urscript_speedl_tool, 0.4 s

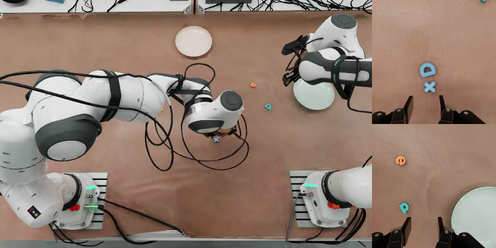R 450 872 484, -1 100 0, 91 1 42, 44. L 128 950 261, 1 100 -1, 100 0 8, 42. Camera 1027, -1 95 32, 100 1 0

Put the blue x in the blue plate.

speedl(in_tool([0.000, 0.000, 0.000, 0.00, 0.00, 0.00]), a=5) # right
rq_move(129) # right
speedl(in_tool([-0.001, 0.000, 0.001, 0.00, 0.00, 0.00]), a=5) # left
rq_move(134) # left
